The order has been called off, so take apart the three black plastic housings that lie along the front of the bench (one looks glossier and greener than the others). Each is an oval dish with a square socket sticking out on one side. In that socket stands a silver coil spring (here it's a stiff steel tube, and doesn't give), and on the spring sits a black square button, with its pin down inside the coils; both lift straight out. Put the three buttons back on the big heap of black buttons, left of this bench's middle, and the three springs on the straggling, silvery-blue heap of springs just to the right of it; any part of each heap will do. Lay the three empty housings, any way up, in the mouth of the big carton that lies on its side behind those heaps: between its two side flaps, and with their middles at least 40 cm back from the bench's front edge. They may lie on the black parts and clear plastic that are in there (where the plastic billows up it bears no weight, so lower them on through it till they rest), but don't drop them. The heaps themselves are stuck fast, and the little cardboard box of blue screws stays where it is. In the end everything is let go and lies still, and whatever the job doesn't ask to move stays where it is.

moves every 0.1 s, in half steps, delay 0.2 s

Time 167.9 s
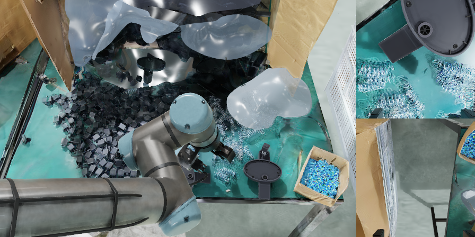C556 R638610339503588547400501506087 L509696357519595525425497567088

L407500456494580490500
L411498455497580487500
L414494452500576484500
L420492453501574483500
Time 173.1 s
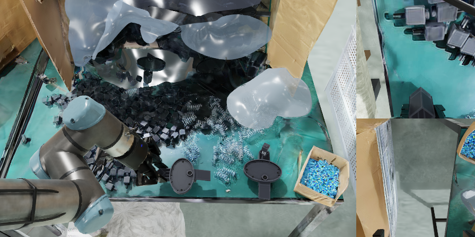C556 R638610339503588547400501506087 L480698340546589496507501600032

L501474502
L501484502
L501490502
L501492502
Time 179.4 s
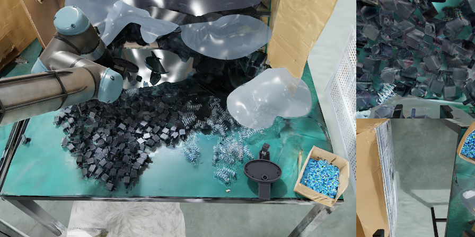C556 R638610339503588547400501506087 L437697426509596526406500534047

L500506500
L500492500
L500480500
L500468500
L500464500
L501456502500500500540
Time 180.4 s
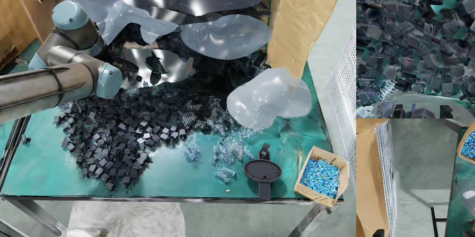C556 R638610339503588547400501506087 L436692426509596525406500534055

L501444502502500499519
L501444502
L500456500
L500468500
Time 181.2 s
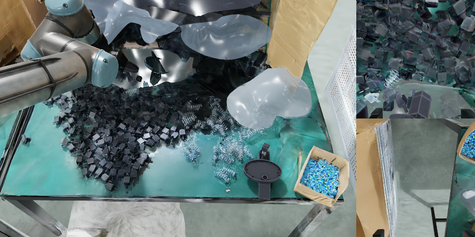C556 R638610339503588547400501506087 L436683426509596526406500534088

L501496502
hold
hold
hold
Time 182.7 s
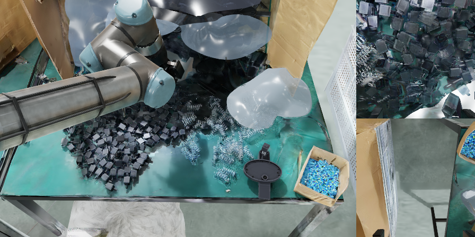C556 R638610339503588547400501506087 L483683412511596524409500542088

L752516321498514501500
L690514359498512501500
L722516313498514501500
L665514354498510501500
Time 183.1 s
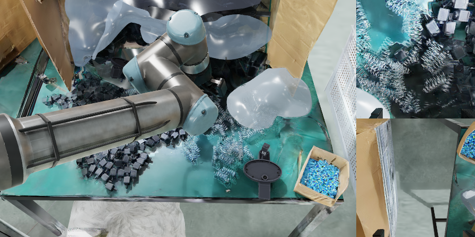C556 R638610339503588547400501506087 L515684392513597523412501548088

L681516324501512502500
L670516321501512502500
L646514338501510502500
L603512380501508502500
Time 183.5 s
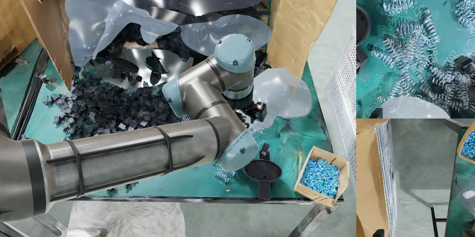C556 R638610339503588547400501506087 L537685373514597522414500552088

L563510426
L532510460
L514508480
L507508489
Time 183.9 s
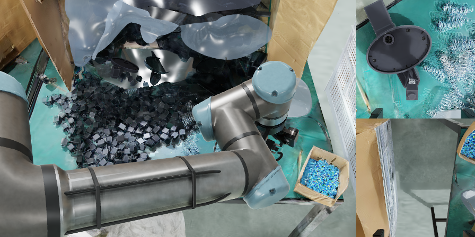C556 R638610339503588547400501506087 L548686360514597522416500554088

L503508495
L500508497
L502506499
L500504500
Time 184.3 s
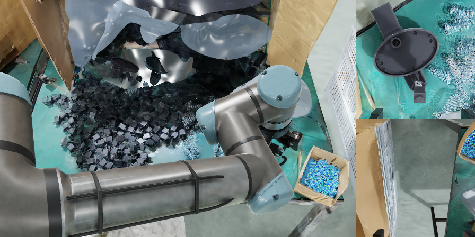C556 R638610339503588547400501506087 L550686358514597522416500555088

hold
hold
hold
L498514501500500500460
L498526501500500500460
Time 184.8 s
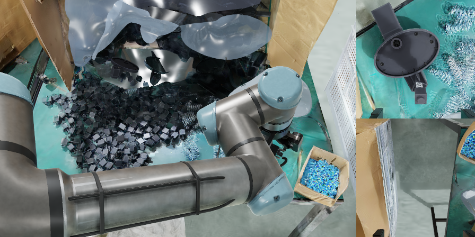C556 R638610339503588547400501506087 L550686358514597522416500555088

L500536503500500500460
L498534501
L498534501500500500467
L498534501500500500482
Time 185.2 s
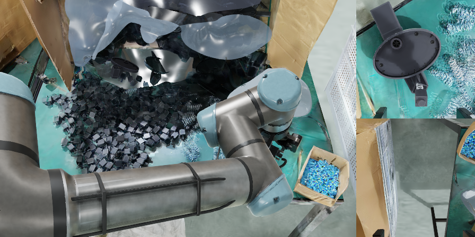C556 R638610339503588547400501506087 L550689358514597522416500555065

L498534501
L498534501
L498528501
L497526500
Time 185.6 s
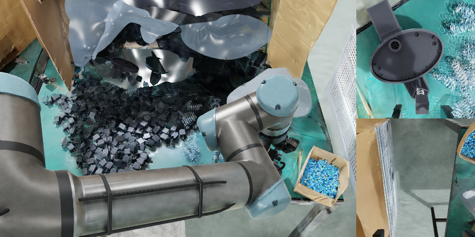C556 R638610339503588547400501506087 L550693358514597522416500555048

L497524500
L496518501498500501460
L498514501498500501460
L498508501498500501460
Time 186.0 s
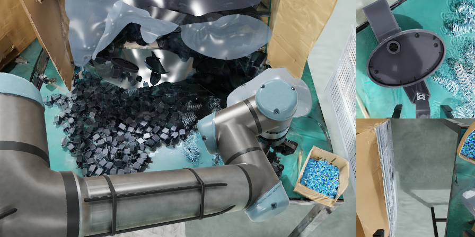C556 R638610339503588547400501506087 L550695358514597522416500555047

L498506501
L498502501500500500462
L498500501500500500477
L498500501500500500485
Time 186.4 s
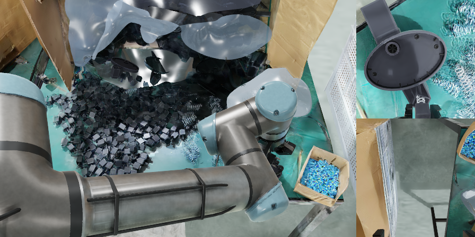C556 R638610339503588547400501506087 L550696358514597522416500555017

L498500501500500500484
L498500501500500500484
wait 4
L498488501
L500476500
L499466498
L500454500
L503456500
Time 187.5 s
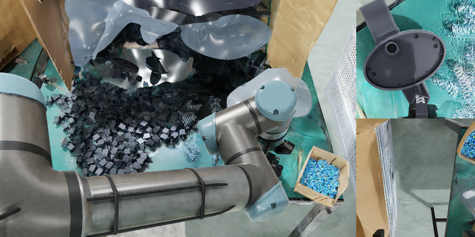C556 R638610339503588547400501506087 L550696358513597521416499555017

L503466500
L503476500
L503484500
L503488500
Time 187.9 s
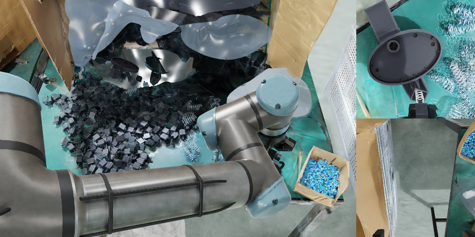C556 R638610339503588547400501506087 L549692358513597521416499555017

L503492500
L502494499
hold
hold
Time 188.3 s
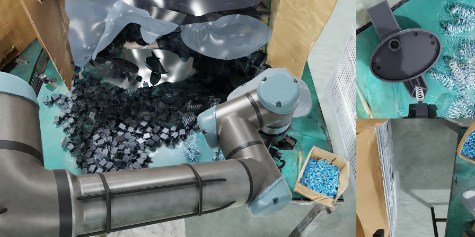C556 R638610339503588547400501506087 L550691358513597521416499555017

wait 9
L495502504
L483502511499504498490
L465504524497510500490
L442504539497516500490
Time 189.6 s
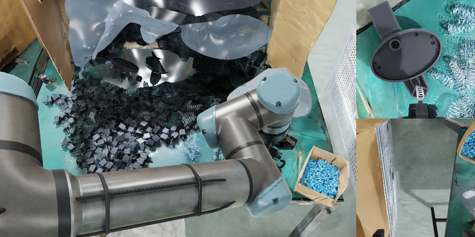C556 R638610339503588547400501506087 L550690358514597521416500555017

L418504554496524498490
L393504565496530498490
L371506573495538497490
L351506578496542495490
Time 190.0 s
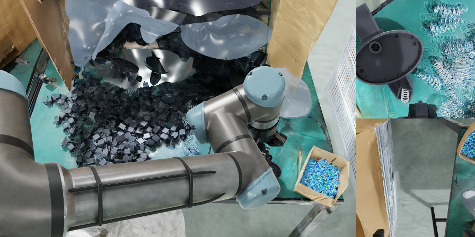C556 R638610339503588547400501506087 L542691363515597519421501561017

L332506578496548493490
L320506575498550491490
L309504569501552489490
L304502560502554487490
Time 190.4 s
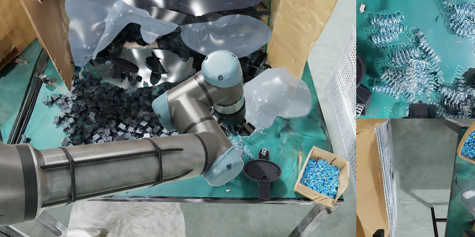C556 R638610339503588547400501506087 L524692372520597514433503574017

L303502550505554485490
L306500537507554484490
L312498526510552484490
L323498517513548484490
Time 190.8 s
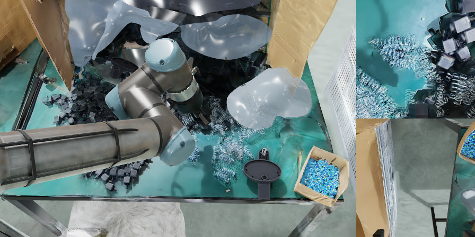C556 R638610339503588547400501506087 L500693379528596509452506587017

L337496510514544483490
L355496503514540485490
L377496497512534487490
L401496495512528490490
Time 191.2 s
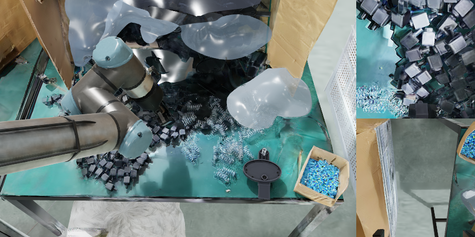C556 R638610339503588547400501506087 L480693381536593507471504595017

L428496496509520492490
L453496498506512495490
L473496499503506497490
L486498499
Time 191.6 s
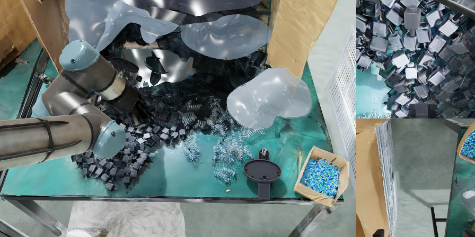C556 R638610339503588547400501506087 L469693380540591507481501598017

L493498501
hold
hold
hold
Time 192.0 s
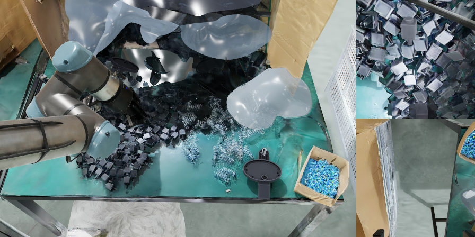C556 R638610339503588547400501506087 L467693380541591507482500598017

hold
L500508500
L500516500
L500524500
L500530500
L500534500
L500532500
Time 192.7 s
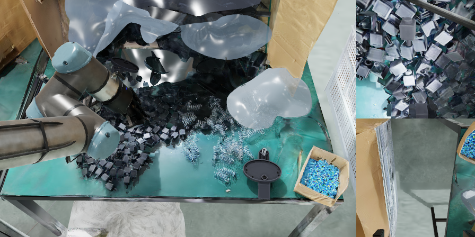C556 R638610339503588547400501506087 L467693380541591507482500598017

L500528500
L499524498
L499518498500500500515
L499514498500500500515
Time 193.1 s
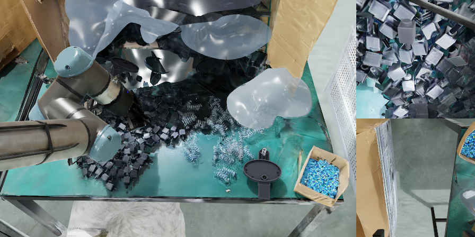C556 R638610339503588547400501506087 L467697381541591507482500598017

L499510498500500500515
L500508500500500500515
L500506500500500500514
L500506500
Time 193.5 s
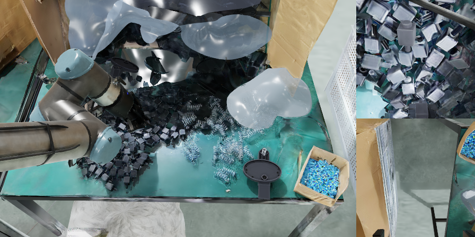C556 R638610339503588547400501506087 L467698380542591507482500598024

L500504500
hold
hold
hold
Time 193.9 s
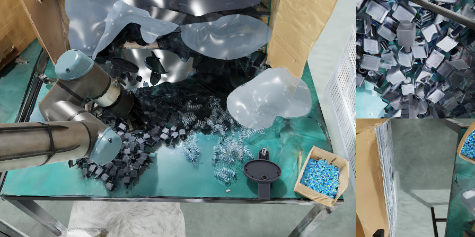C556 R638610339503588547400501506087 L467698381542591508482500598032

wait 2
L500490500500500500540
L500476500500500500540
L500464500500500500540
L501456502500500500540
L501462502500500500540
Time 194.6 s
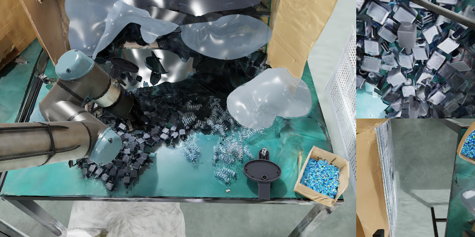C556 R638610339503588547400501506087 L466698380541591507482500598040

L501472502500500500534
L501480502502500499519
L501486502502500499517
L501490502502500499514
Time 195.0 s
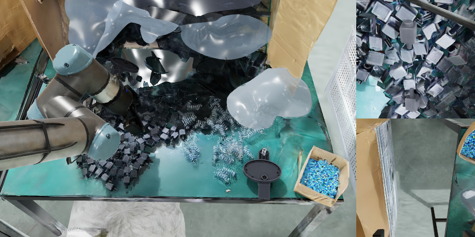C556 R638610339503588547400501506087 L466695380541591507482501598075

L501492502502500499505
L501492502
L501492502
L501494502
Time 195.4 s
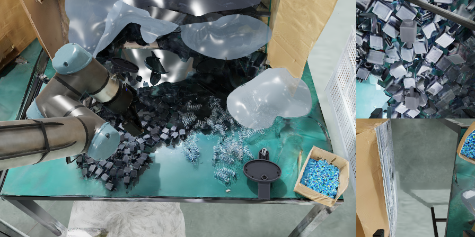C556 R638610339503588547400501506087 L466694380541591507482500598088

L501494502
L501494502
L501494502
L501494502
L501494502
L501494502
L500496500
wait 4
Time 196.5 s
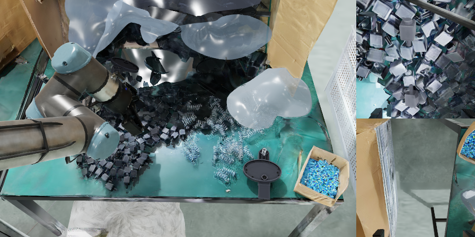C556 R638610339503588547400501506087 L467693380542591508482500598088

hold
L506502500498504501500
L524502503501512504500
L551502507504524507500
L584502512506540510500
L618502512507556515500
L648502510510570518500
